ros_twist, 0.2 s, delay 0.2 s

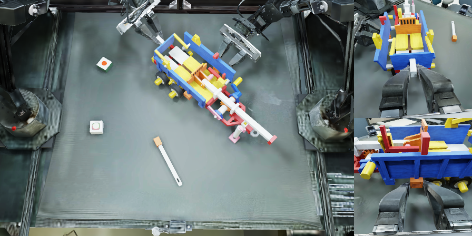R 167 -129 69, -69 67 -29, 69 72 1, 24. L 219 64 133, -61 -65 -45, -72 70 -3, 11. Camera -362 5 993, 35 0 -93, 1 -100 0

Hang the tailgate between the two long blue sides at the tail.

right_twist: {linear: {x: -0.011, y: 0.016, z: 0.000}, angular: {x: 0.00, y: 0.00, z: 0.00}}
right_gripper: {position: 0.000}
left_twist: {linear: {x: 0.000, y: 0.000, z: 0.000}, angular: {x: 0.00, y: 0.00, z: 0.00}}
left_gripper: {position: 0.000}
